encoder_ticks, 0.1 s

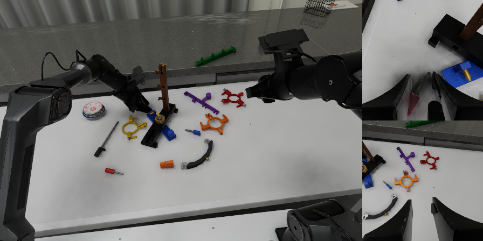R joints 8 48 -45 1 46 -1, 248 -246 244, 69 10 -71, 17 -98 2, 23. L joints -15 141 -117 -44 62 84, 499 52 18, 10 -61 -79, -99 -17 1, 29. Camera -172 -31 582, 72 -4 -70, -9 -99 -4
2138,2592,1532,2054,2566,2038,23,1877,3653,714,1553,2748,3000,29

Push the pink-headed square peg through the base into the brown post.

2138,2592,1532,2054,2566,2038,23,1877,3652,713,1553,2749,2999,0
